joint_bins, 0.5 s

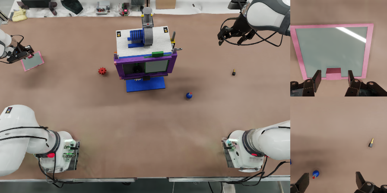R joints 19 -17 -2 -129 0 113 18, 446 -388 331, 0 0 -100, 1 -100 0, 86. L joints 89 78 -74 -103 90 119 137, 605 872 27, 23 15 -96, -51 86 1, 53. Camera -51 23 935, 35 0 -94, 0 -100 -1

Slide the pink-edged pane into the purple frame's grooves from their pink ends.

128 128 128 128 128 128 128 255 128 128 128 128 128 128 128 155
